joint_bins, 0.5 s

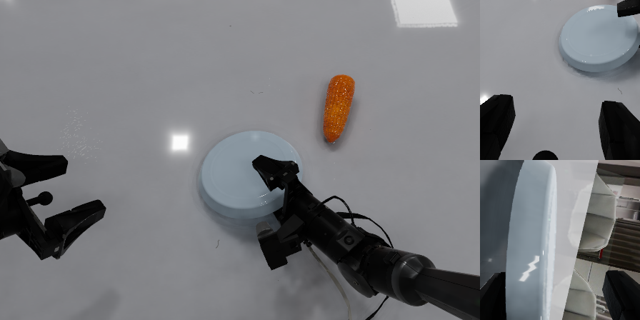R joints 38 109 -40 4 -40 -90, 347 -35 75, 73 57 -37, 28 25 93, 72. L joints 15 65 -38 -67 52 98, 285 230 216, 55 -63 -55, -75 -66 2, 68. Camera 82 19 694, 45 -1 -89, -2 -100 0

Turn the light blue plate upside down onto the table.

127 99 122 125 225 130 255 128 128 128 129 128 128 230
